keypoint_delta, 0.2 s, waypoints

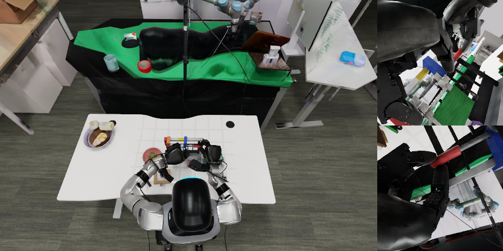R 62 958 526, -46 59 66, 3 -74 68, 12, tips -8 76 126, 2 97 123, -44 50 62. L -63 970 504, 3 63 77, -100 0 4, 76, tips -19 -41 127, -21 -130 126, -52 -47 58. Camera 1138, -1 82 57, 100 1 0

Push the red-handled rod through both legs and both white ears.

R492495502495495501494514485 L500500500494500500506500500t500500500i500501500
